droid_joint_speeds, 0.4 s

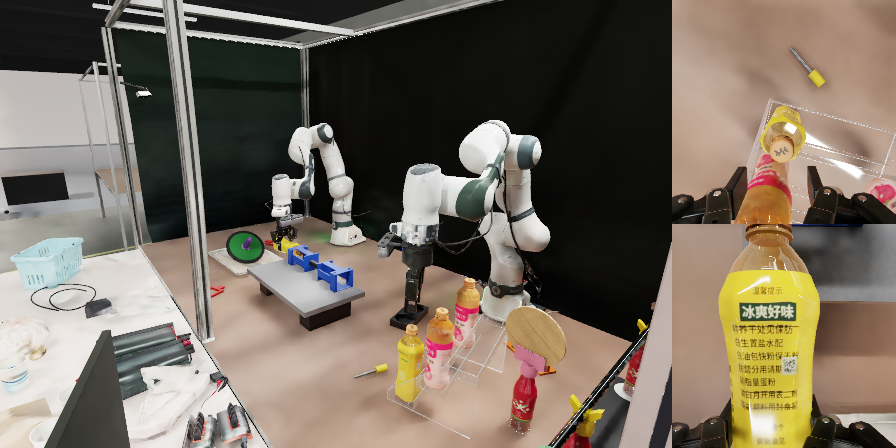R joints -50 20 70 -134 -26 137 -55, 476 -348 125, -2 1 -100, 100 3 -2, 56. L joints -4 12 14 -101 -3 114 67, 614 626 286, 0 0 -100, -83 -56 0, 54. Camera 1284 1222 755, -56 -78 -28, -82 58 0

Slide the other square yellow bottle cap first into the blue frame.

[-0.01, 0.02, 0.01, 0.01, -0.01, -0.02, -0.01, 0.81, 0.00, 0.00, 0.00, 0.00, 0.00, 0.00, 0.00, 0.39]
